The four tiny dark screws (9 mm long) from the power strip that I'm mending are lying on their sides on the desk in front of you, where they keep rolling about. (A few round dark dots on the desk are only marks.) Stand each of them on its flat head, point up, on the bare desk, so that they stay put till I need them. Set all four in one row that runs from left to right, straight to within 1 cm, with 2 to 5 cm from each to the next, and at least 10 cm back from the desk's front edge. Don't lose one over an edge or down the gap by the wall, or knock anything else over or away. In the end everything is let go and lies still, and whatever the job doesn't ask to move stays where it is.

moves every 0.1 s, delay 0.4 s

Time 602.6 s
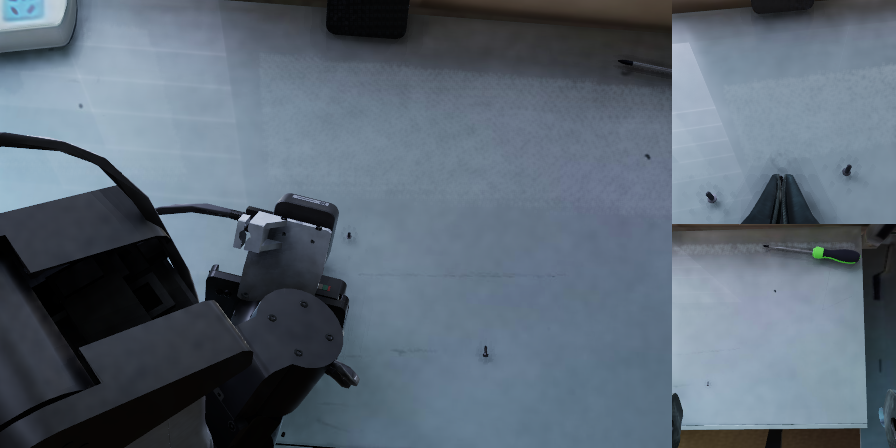C565 R573602316503589546600501493098 L498677329522541588597500475003

hold
hold
L500490501
L501480502
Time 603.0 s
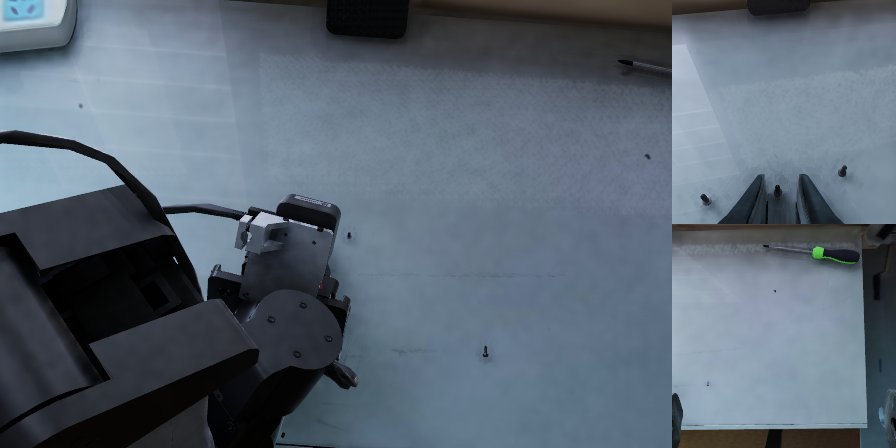C565 R573602316503589546600501493098 L499677329524541588597500474017

L506474500496500501510
L513470498494500499510
L520472497488499498506
L524478495483498498500
L523486492478497499500
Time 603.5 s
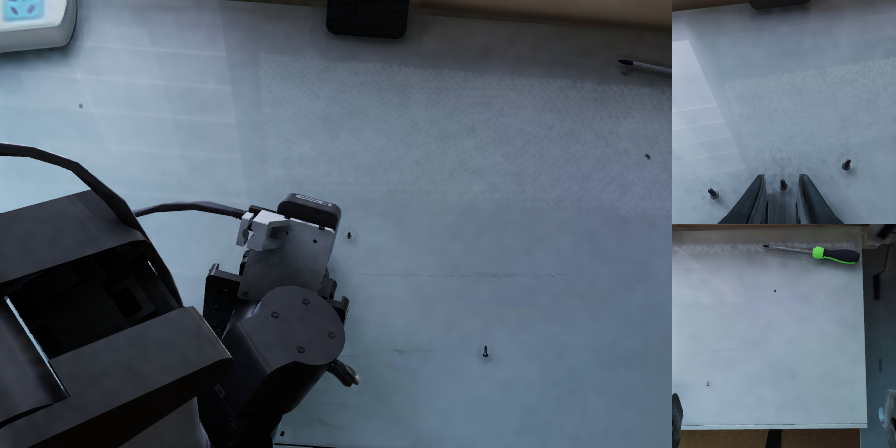C565 R573602316503589546600501493098 L498676328521546586596504474022

L519493488476496500500
L517496486475496501500
L518494485475496500500
L520492487475496499500
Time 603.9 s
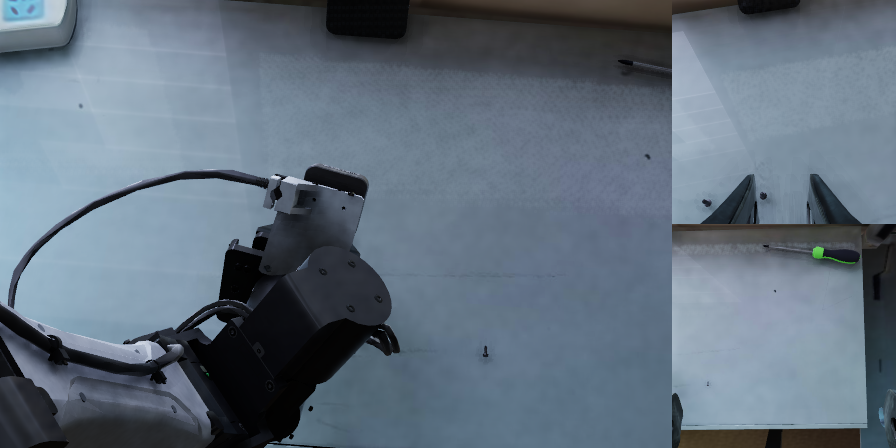C565 R573602316503589546600501493098 L503670328519558579597503475027

L521493487475496499500
L520497485474496500500
L519498485474496500500
L520496485475495500500
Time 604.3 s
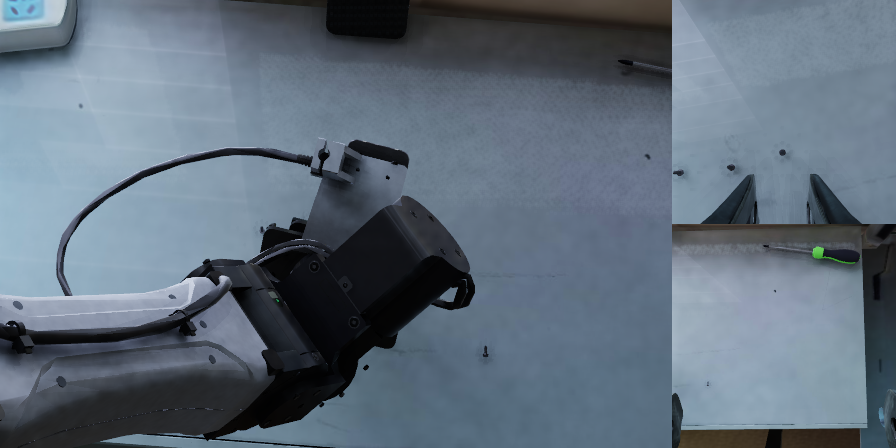C565 R573602316503589546600501493098 L508669324513577562597502477027

L522495486475495500500
L522495487476495500500
L522495487476495500500
L522496486475495500500
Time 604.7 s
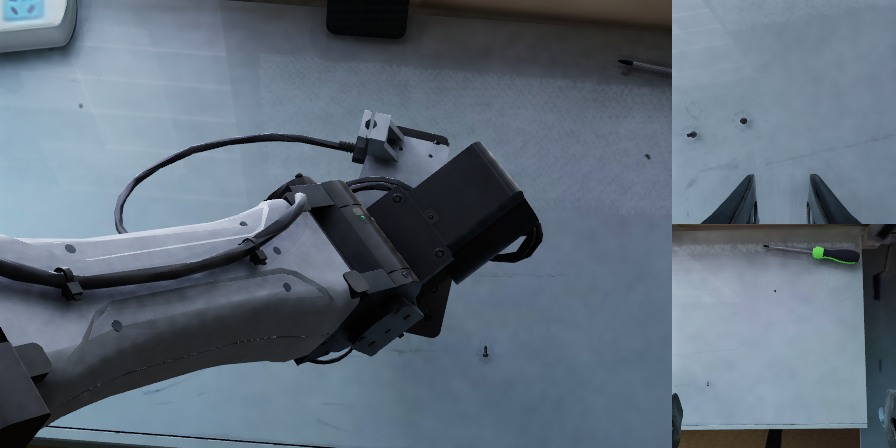C565 R573602316503589546600501493098 L513670319507592539598502478027

L523496485475495500500
L525497484475495500500
L526497482475495501500
L519496487482495500500
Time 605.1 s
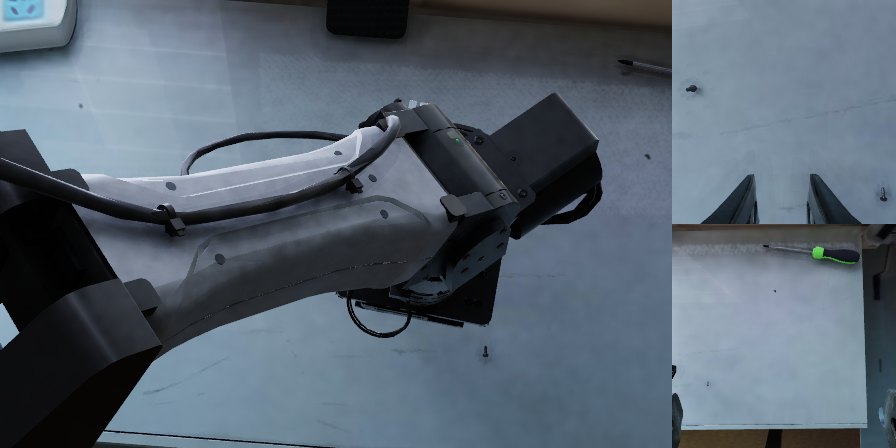C565 R573602316503589546600501493098 L520670315501599515598502481027

L517497487487496499500
L515496487491496499500
L519497492493497498500
L520499495497497497500
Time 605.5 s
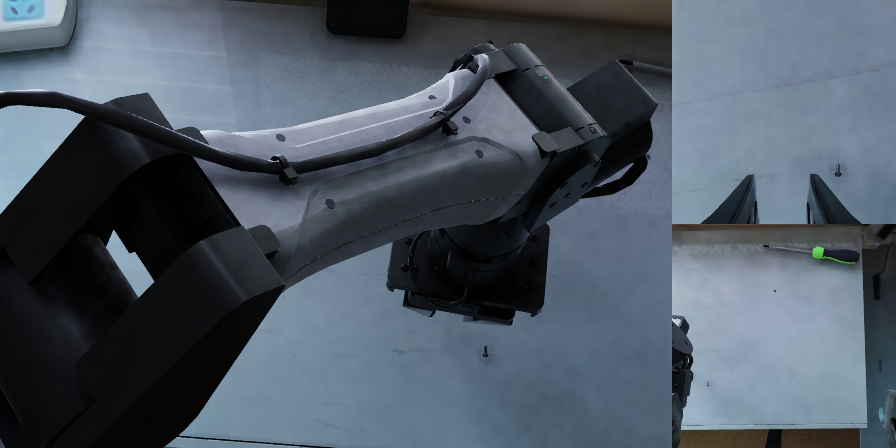C565 R573602316503589546600501493098 L527672311496600491598502483027

L519500495499498497500
L517500496500498497500
L517499499501498496500
L516500502502498496500
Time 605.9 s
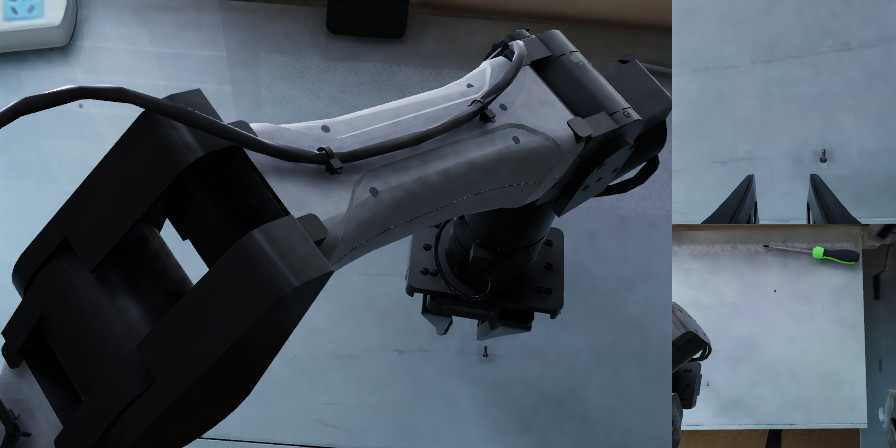C565 R573602316503589546600501493098 L528673308494598481599503485027

L515501503502498496500
L515501503503498495500
L515502504503498495500
L515501504503498495500
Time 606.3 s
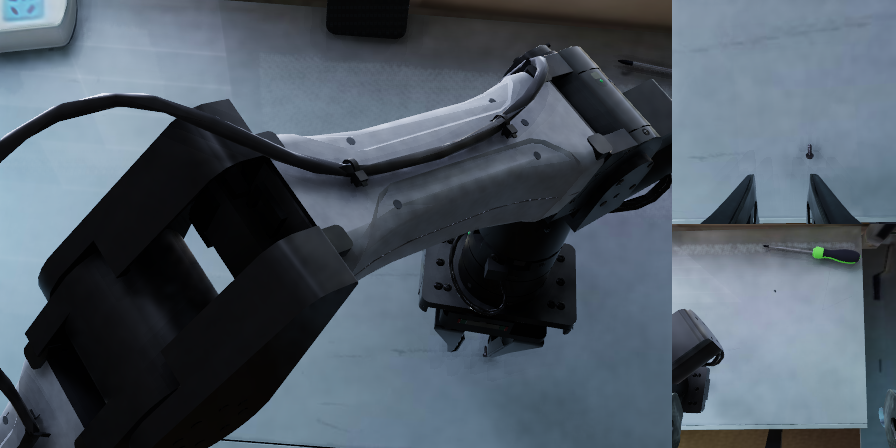C565 R573602316503589546600501493098 L530674305493598480599504485027

L514501504503498495500
L513501504502498495500
L512501504502498496500
L512501504502499496500
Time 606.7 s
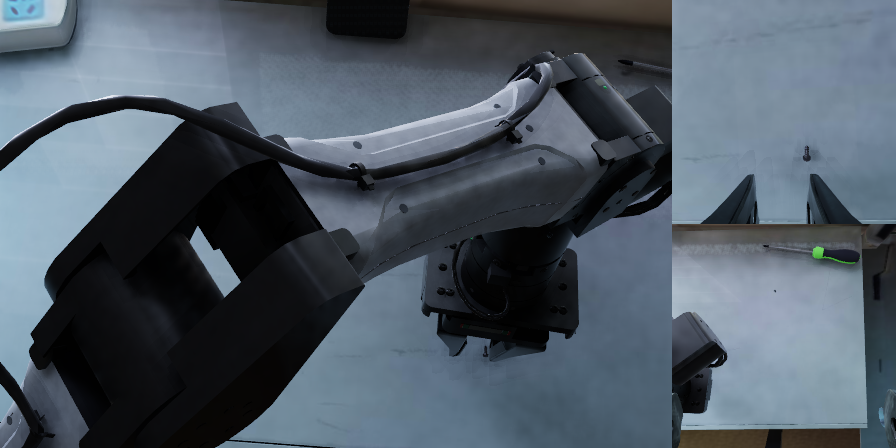C565 R573602316503589546600501493098 L530675305493598480599504485027

L512501504502499496500
L512501504502499496500
L512500505503499496500
L512499505503499495500
L512499505503499495500
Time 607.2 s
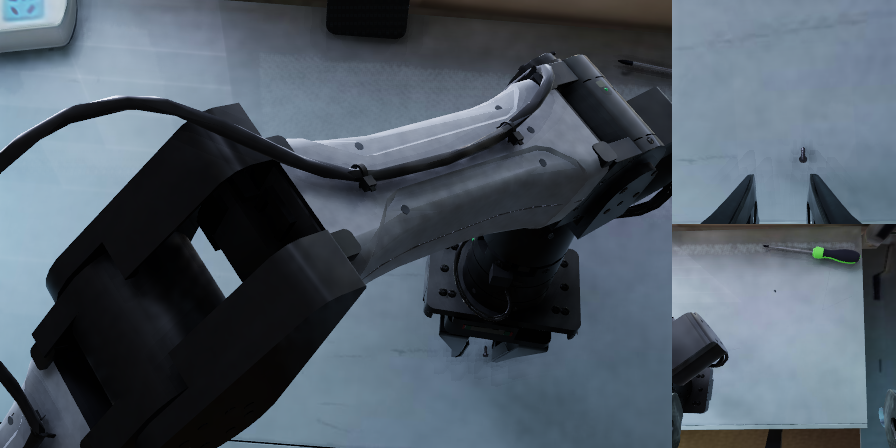C565 R573602316503589546600501493098 L530675305493598479599504485027

L512499505503499496500
L512499505503499496500
L511499505503499496500
L512499504503499496500
L512499504503499496500
L512499505503499496500
L511499505503498496500
L511499505503498496500
L511499505503498496500
L511499505503499496500
L511499505503499496500
L510499505502499496500
L510499504502499496500
L510499504502499496500
L509499504502499496500
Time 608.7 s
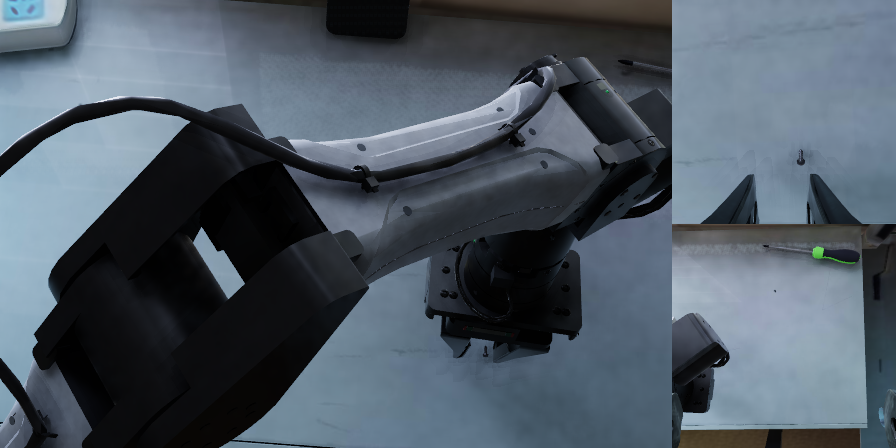C565 R573602316503589546600501493098 L531675305494598480599504486027

L509499504502499497500
L509499503502499497500
L509499503502499497500
L508501503502499497500
L508504502502499497500
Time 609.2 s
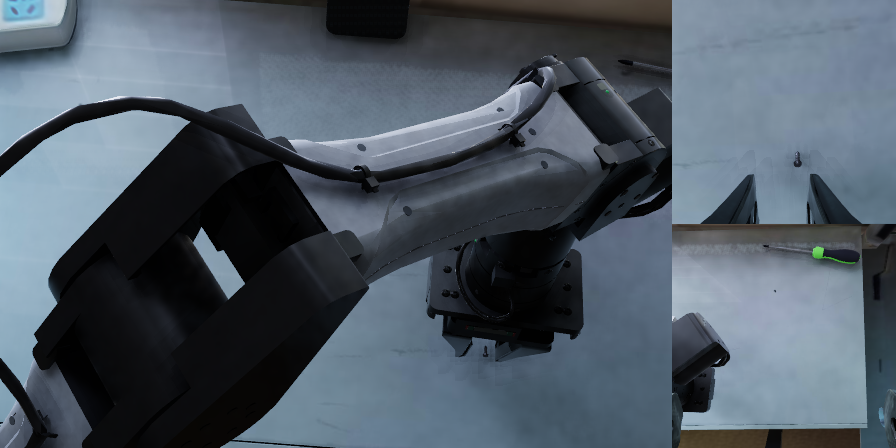C565 R573602316503589546600501493098 L531675305494598480599503486027

L508506502502499497500
L507508501501499497500
L507507501501500497500
L507507502501500497500
L507506502502500497500
L507506502502500497500
L507505502
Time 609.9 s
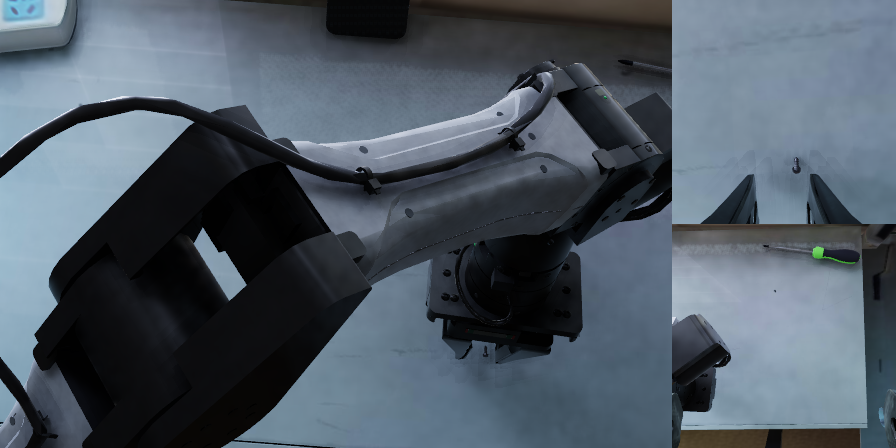C565 R573602316503589546600501493098 L531677305495598480599503486027

L508503502501499497500
L508502502501499497500
L507502502
L507502502
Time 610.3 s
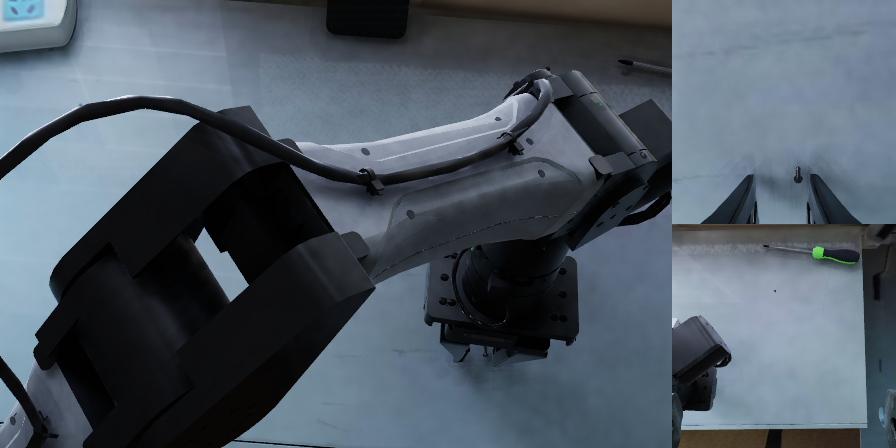C565 R573602316503589546600501493098 L531678304495598480599503486027

L507502502
L507502502
L507502502
L507502502
L507502502
L506501502
L505500501
L503499501
L503499501
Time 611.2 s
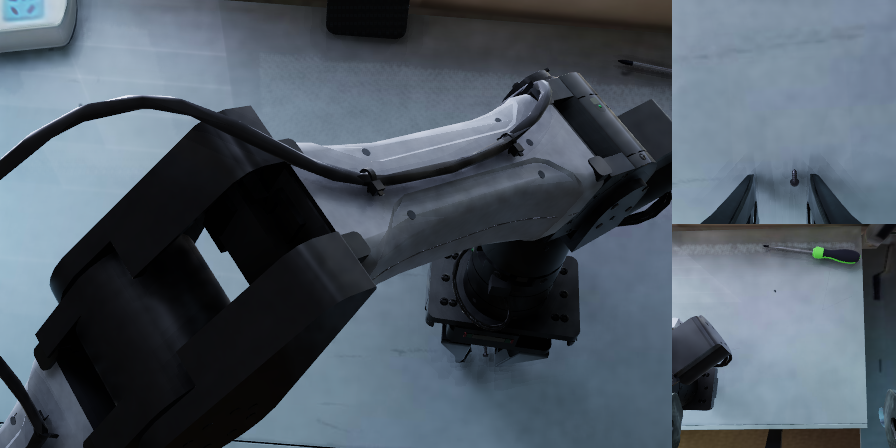C565 R573602316503589546600501493098 L532679305496598481599501487027

L503499501
L503499501
L503499501
L503499501
L503500501
L503499501
L503499501
L503499501
L503500501
L503500501
L503499501
L503499501
L503500501
L503500501501501499495
L503500500501501499495
L503499500501501500495
L501499500501500500495
L501500500501500500495
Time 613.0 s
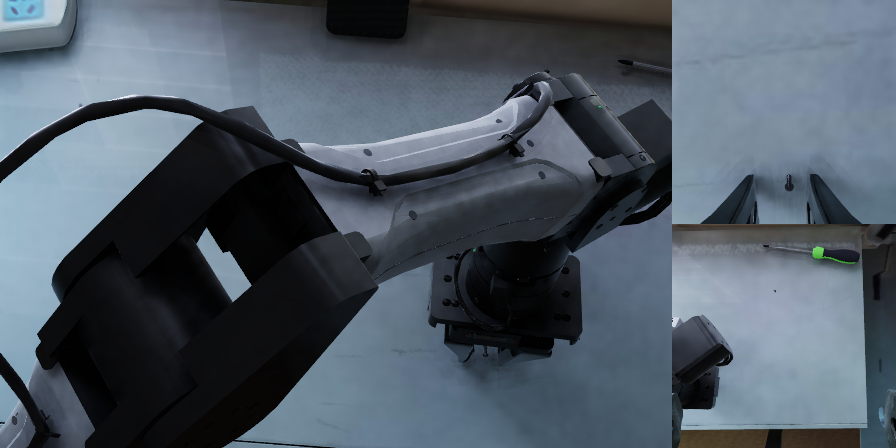C565 R573602316503589546600501493098 L533679305497598481599501487026

L500501501500500500495
L498501501500500501495
L498502501500500501495
L498502501500500501495
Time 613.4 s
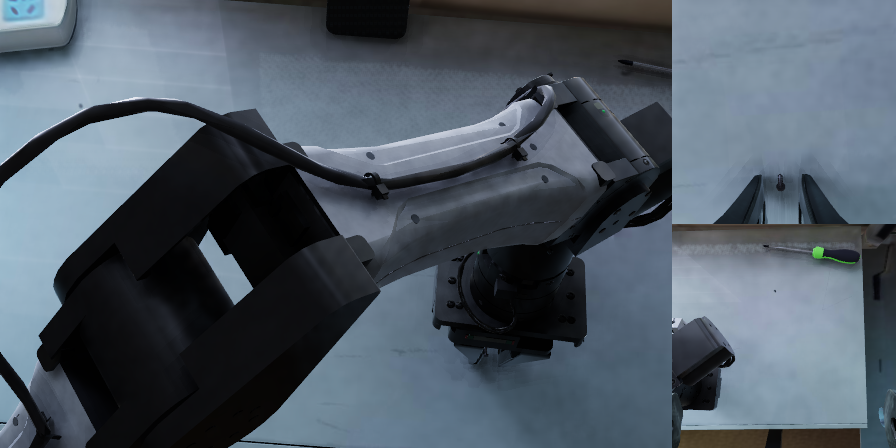C565 R573602316503589546600501493098 L534679305498598481599500487018

L498502501500500501495
L498502500500500501495
L497503500500500501495
L497503500
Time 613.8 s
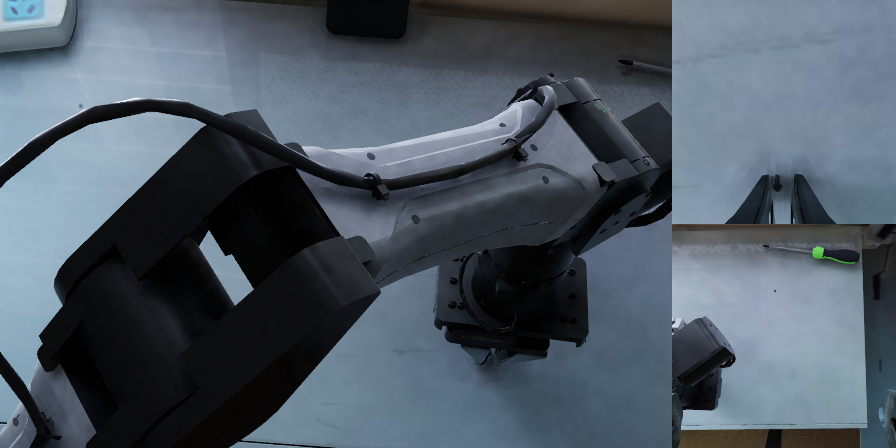C565 R573602316503589546600501493098 L534679305498598481599500487011

L496502500
L497501500
L497500500
L497500500500500501508
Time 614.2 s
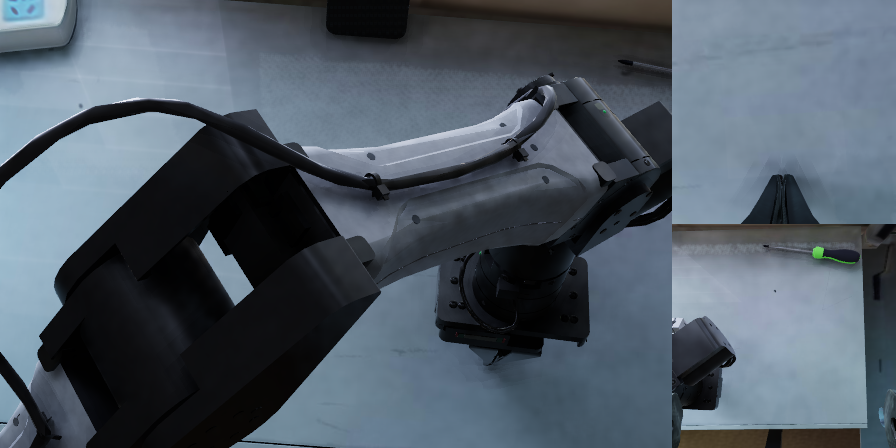C565 R573602316503589546600501493098 L534679305498598481599499487003

L497500500
L497500500
L497500500
L497500500
L497500500
L497500500
L497500500
L497500500
L497500500
L497500500
L498500499
L498500499
L498500499
L498500499
L498500499
L498500499
L498500499
L498500499
L498500499
L498500500
L498500499
L498500499
L498500499
L498500499
L499493499
L499486499
L497480503504501500500
L497474508510501499500
L499473514518502495500
L500471518525502493500
L504473522529503491500
L510476527532502489500
L511480530533502489500
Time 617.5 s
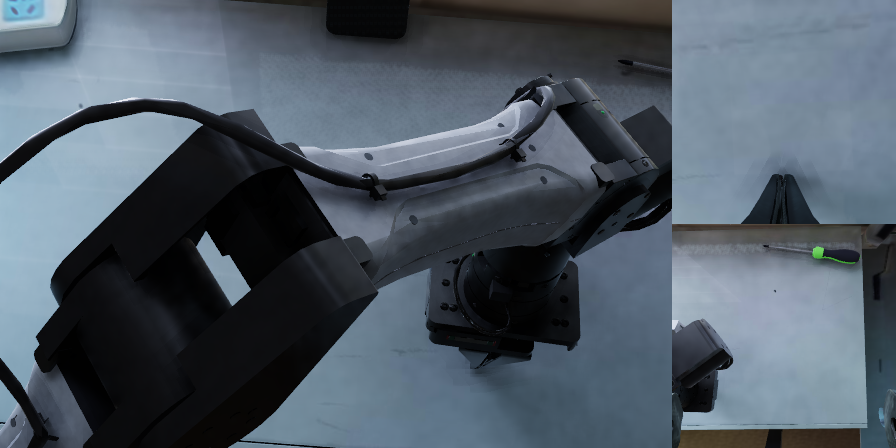C565 R573602316503589546600501493098 L530678304494598483599504486003

L511481531534502488500
L513480532534502488500
L514477533535502487500
L516475534536502486500
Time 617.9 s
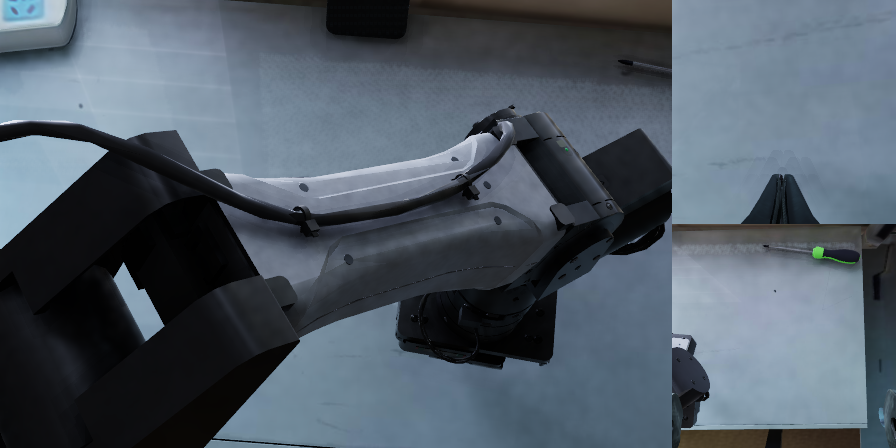C565 R573602316503589546600501493098 L526675305496600502598505483003

L515474534536502486500
L515473534536503486500
L516472535536503486500
L516470535536503486500
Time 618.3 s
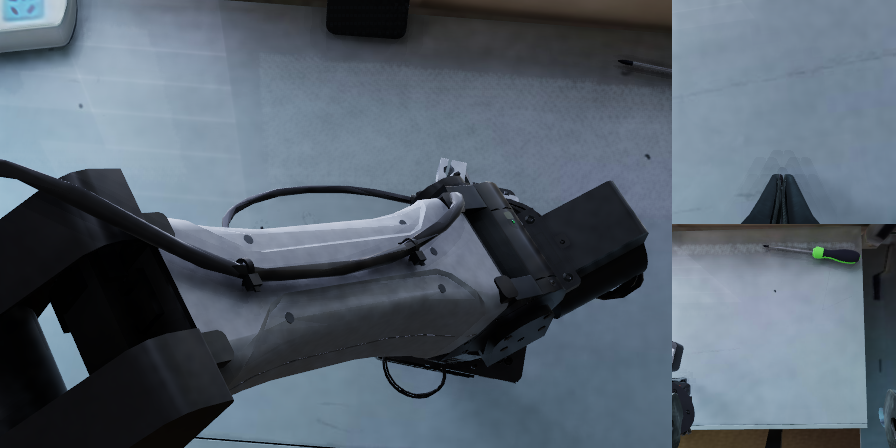C565 R573602316503589546600501493098 L522676309501595530598505481003

L517468534537503486500
L517467534537503485500
L517465534537503485500
L515464535537503484500
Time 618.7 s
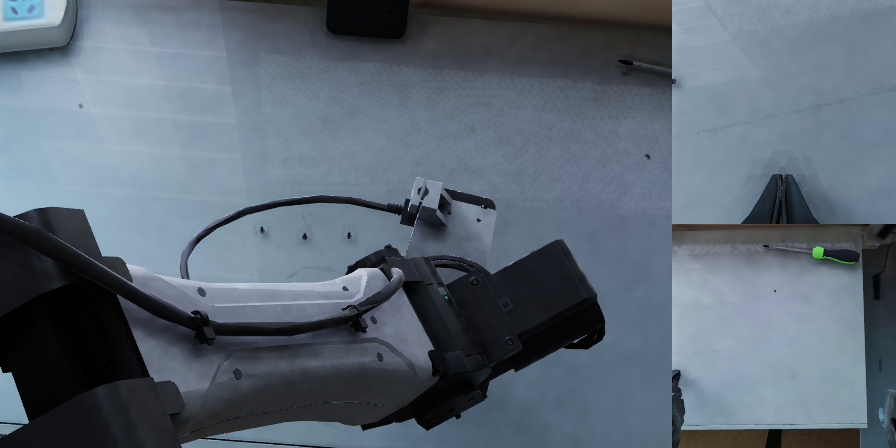C565 R573602316503589546600501493098 L519677314506585553597506479003

L513465535537503485500
L510470535533502486500
L509475534527501487500
L509473530521499487500
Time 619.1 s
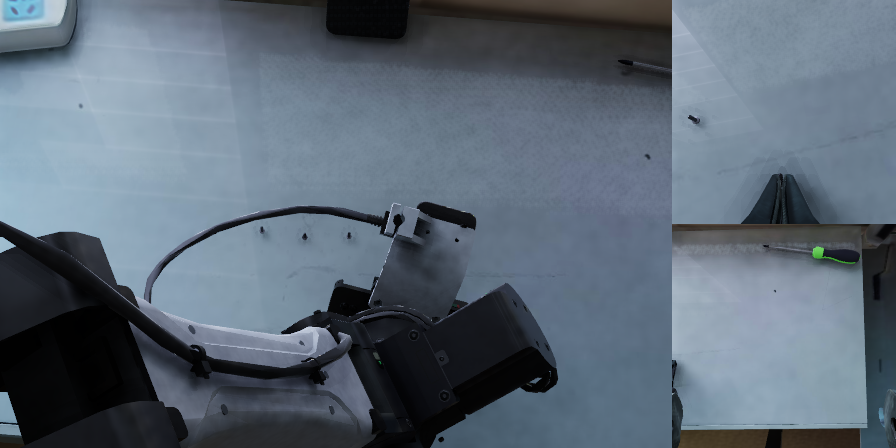C565 R573602316503589546600501493098 L517677319514568572597507475003

L508479523515499489500
L508483517512500491500
L508486514509500492500
L506488511508499493500
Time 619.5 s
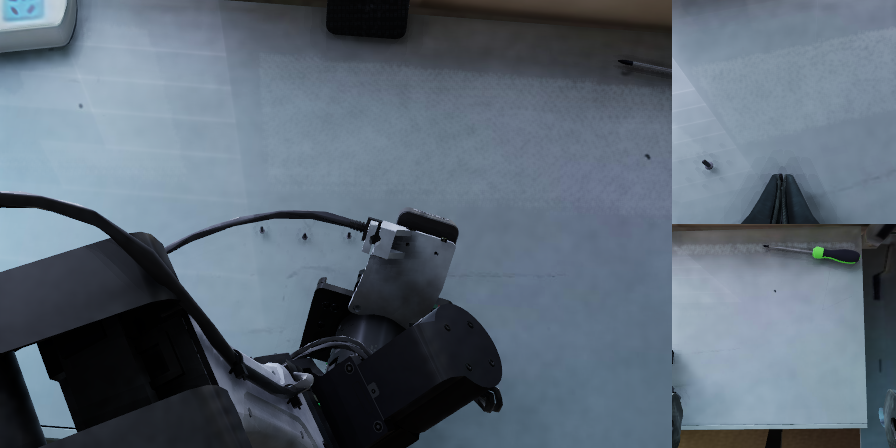C565 R573602316503589546600501493098 L516677325520550584596506473003

L506491508507499494500
L506491507506499494500
L505493506505500495500
L504495504504500496500
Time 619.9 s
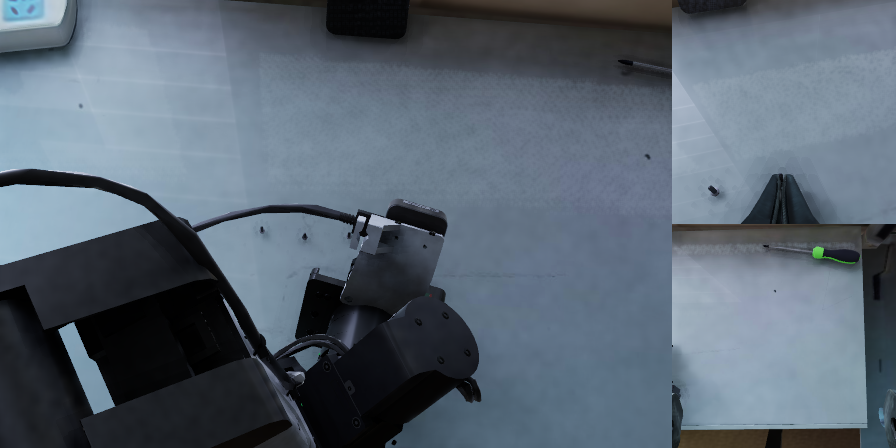C565 R573602316503589546600501493098 L516677328522546586596505473003

L504496504504500497500
L503497503503500497500
L503498503503500498500
L503499502503500498500
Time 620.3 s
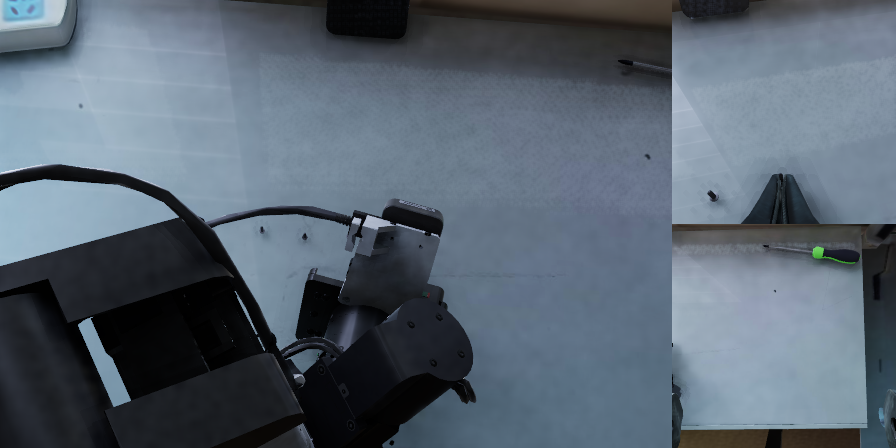C565 R573602316503589546600501493098 L516677328523543587596502474003

L502499502
L502499502
L502499503
L502500502
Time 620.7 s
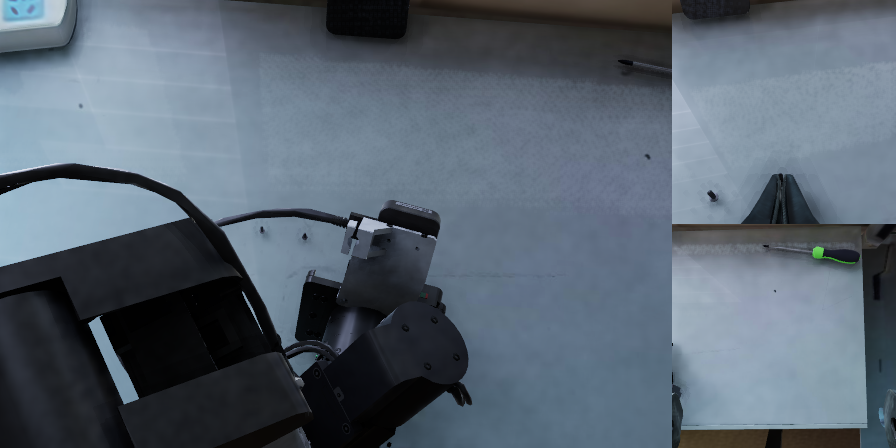C565 R573602316503589546600501493098 L516677328523542588597501474003

L502500502
L502500502
L502500502
L502500502
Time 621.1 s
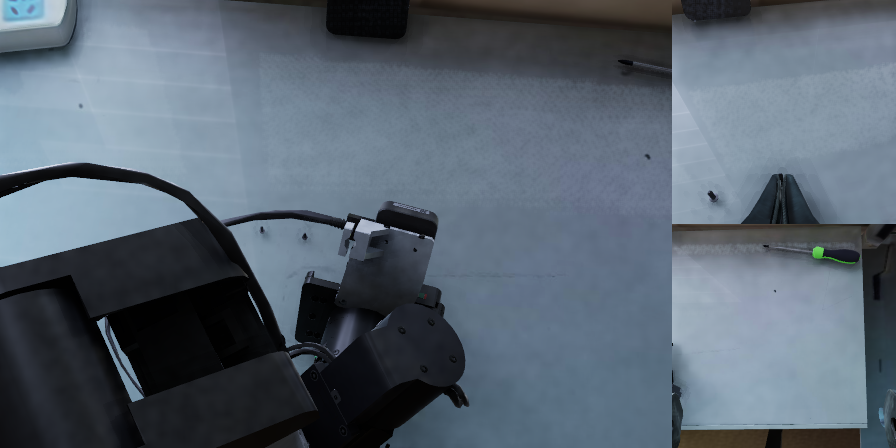C565 R573602316503589546600501493098 L516677328523541588597500474003

L502500502
L502500502
L502500502
L502500501
L502500501
